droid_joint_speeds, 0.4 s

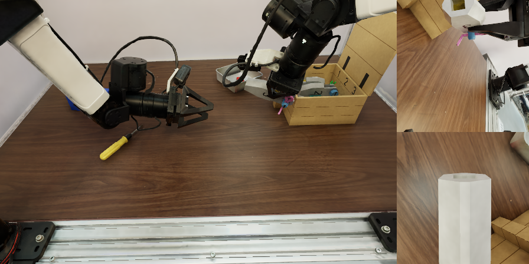R joints 41 93 69 -42 10 -29, 309 -172 121, 43 12 -89, 85 -40 35, 25. L joints -42 115 46 53 46 -44, 263 2 98, 2 -98 -19, -55 -17 81, 63. Camera -215 10 454, 75 1 -66, -1 -100 -3

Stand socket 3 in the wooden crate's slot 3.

[-0.27, 0.09, 0.42, -0.42, -0.13, 1.34, 1.00, 0.00, 0.00, 0.01, -0.02, 0.01, 0.01, 0.30]
